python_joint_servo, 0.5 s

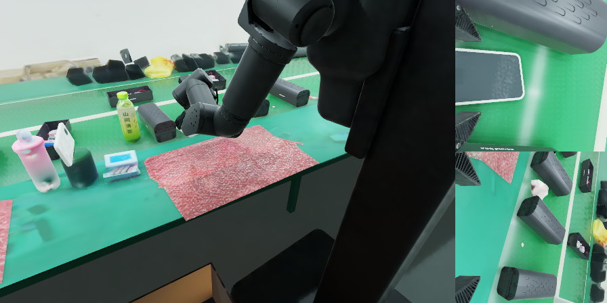R joints 62 -8 -46 -160 -30 41 30, 267 -318 205, 78 26 -57, 30 -95 -2, 108. L joints -25 15 -18 -86 59 56 49, 578 201 19, 59 10 -80, 17 -99 1, 91. Camera -377 595 552, 70 -45 -55, -54 -84 0
right.servo_j([1.085, -0.140, -0.795, -2.797, -0.525, 0.720, 0.523])
right.gripper.move(0.108)
left.servo_j([-0.439, 0.268, -0.312, -1.502, 1.032, 0.981, 0.860])
left.gripper.move(0.091)

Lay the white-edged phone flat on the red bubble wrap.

left.servo_j([-0.450, 0.303, -0.377, -1.463, 1.070, 0.916, 0.852])
